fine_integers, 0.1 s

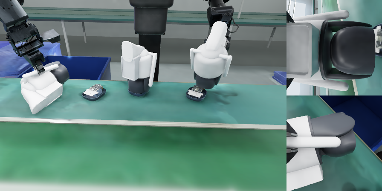R 320 -508 161, -44 -18 -88, 52 75 -41, 20. L 234 300 256, 80 -44 -40, 46 89 -4, 76. Camera 1089 -19 512, -85 -1 -52, -2 100 2
32025,-50779,16130,-8849,-25904,4549,2043,23363,30015,25641,4470,19535,-3494,7643

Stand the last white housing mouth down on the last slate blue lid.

32033,-50775,16128,-8845,-25904,4553,0,21988,27815,24160,4655,18133,-3756,3512
